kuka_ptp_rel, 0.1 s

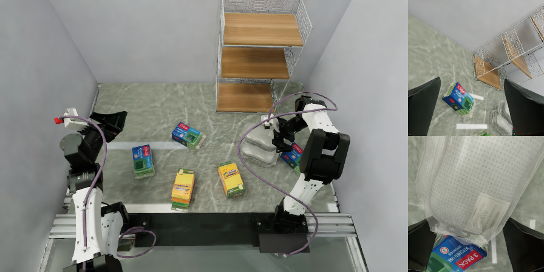R joints -13 106 79 -68 -30 -98, 328 -323 93, 4 49 -87, 100 -10 0, 85. L joints 17 39 35 2 26 -47, 295 295 311, 99 -15 -2, -8 -67 73, 85. Camera -170 0 974, 51 -1 -86, 0 -100 1

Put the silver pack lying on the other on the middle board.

R: PTP_REL {A1 0.02, A2 -0.24, A3 -0.11, A4 -0.01, A5 0.01, A6 0.13}
